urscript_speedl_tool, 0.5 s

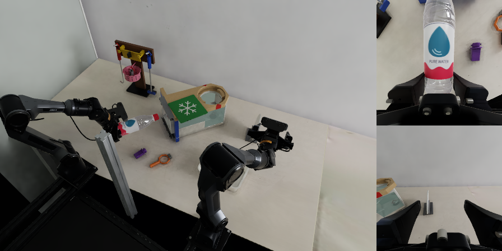R 330 791 671, 39 34 85, 91 0 -42, 99. L -313 898 759, 13 94 32, 43 23 -87, 53. Camera 993, 0 75 66, 100 0 0

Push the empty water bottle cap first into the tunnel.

speedl(in_tool([0.000, 0.000, 0.000, 0.00, 0.00, 0.00]), a=5) # right
rq_move(1) # right
speedl(in_tool([0.001, 0.002, -0.001, 0.00, 0.02, 0.06]), a=5) # left
rq_move(223) # left
